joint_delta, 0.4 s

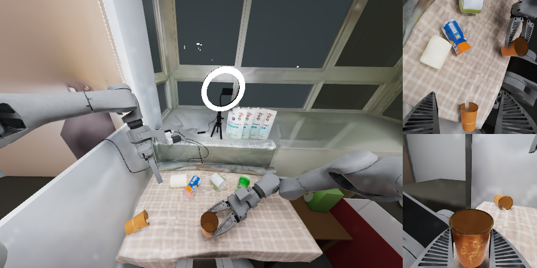R joints 24 -46 -141 -74 62 57 53, 273 -28 83, -37 87 -31, 92 39 0, 69. L joints -46 62 96 -108 -34 74 -78, 420 220 222, -21 -26 -94, -83 -46 31, 119. Base. Camera 37 24 668, 86 -2 -50, -1 -100 2

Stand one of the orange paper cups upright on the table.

R495503504507503505502497 B500500500
